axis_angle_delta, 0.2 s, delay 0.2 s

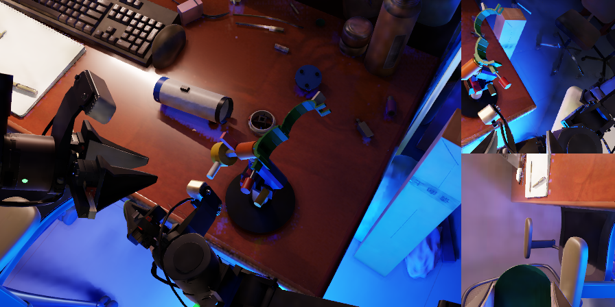R 280 164 177, 68 67 -28, -8 -31 -95, 41. L 256 119 373, 19 -85 -49, -82 -41 40, 35. Camera 2 -4 879, 48 4 -88, 2 -100 -3

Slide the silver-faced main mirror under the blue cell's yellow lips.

right position: -1.7 -1.9 4.2; rotation: 0.97 0.24 -0.04 19.0; gripper: 0.0
left position: 0.0 0.0 0.0; gripper: 3.5
